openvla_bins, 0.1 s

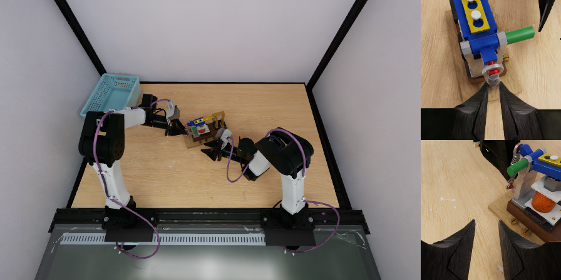R -24 31 865, -92 -33 22, 39 -78 49, 30. L -116 -43 913, 94 15 30, 3 85 -52, 13. Camera 849, 0 -50 -86

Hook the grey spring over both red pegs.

128 128 128 128 128 128 86 128 128 128 129 127 127 0
